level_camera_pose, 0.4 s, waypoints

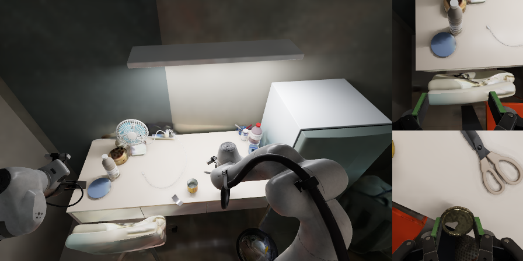R 136 1052 605, 1 100 0, 81 -1 58, 52. L -510 742 427, -3 88 47, 100 1 5, 91. Camera 1866, -1 71 71, 100 2 0
R534763401501600500581499558052 L372686357497588547600501505091

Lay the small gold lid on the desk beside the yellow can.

R519767401501600500573500569035
